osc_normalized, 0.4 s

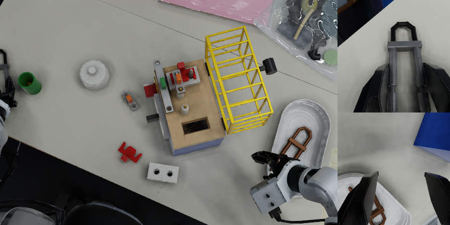R 270 -191 95, 12 51 -85, 48 72 50, 54. L 254 440 11, 75 46 -47, 53 -85 0, 40. Camera 101 -53 940, 24 9 -97, 37 -93 0

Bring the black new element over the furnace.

[-0.075, 0.221, 0.072, 0.193, 0.201, -0.075, -0.34, -0.010, -0.024, 0.169, 0.006, -0.006, -0.060, 1.00]
